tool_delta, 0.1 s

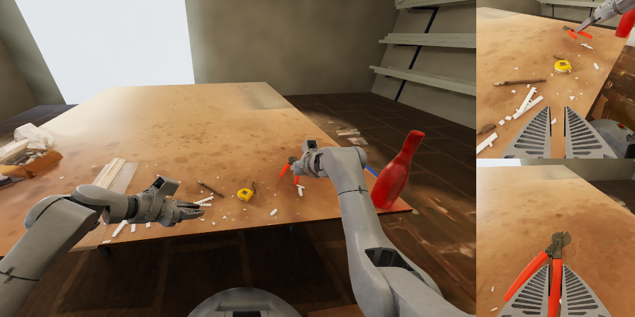R 263 520 708, 0 64 77, 100 0 0, 21. L -141 526 470, 54 64 54, 71 0 -71, 25. Base. Camera 598, 0 55 84, 100 0 0

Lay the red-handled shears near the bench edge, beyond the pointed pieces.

R483548480492500508489 L500500500500500500499 B500500500
